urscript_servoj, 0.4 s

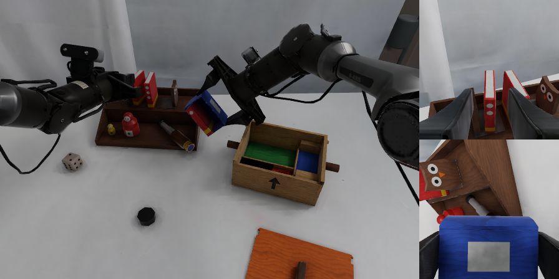R joints 0 141 -122 43 54 21, 530 -14 117, 26 67 -70, -31 -63 -72, 81. L joints 1 124 -74 23 -30 -17, 584 194 156, 92 -29 -26, -30 -95 0, 33. Camera 16 -10 485, 74 1 -67, 1 -100 -1
servoj([-0.0056, 2.4621, -2.1359, 0.7558, 0.9455, 0.3729]) # right
rq_move(49) # right
servoj([0.0251, 2.1579, -1.2977, 0.4071, -0.5267, -0.3029]) # left
rq_move(171) # left

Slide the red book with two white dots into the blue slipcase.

rq_move(154) # right
servoj([0.0037, 2.2706, -1.4166, 0.3754, -0.5036, -0.2768]) # left
rq_move(169) # left
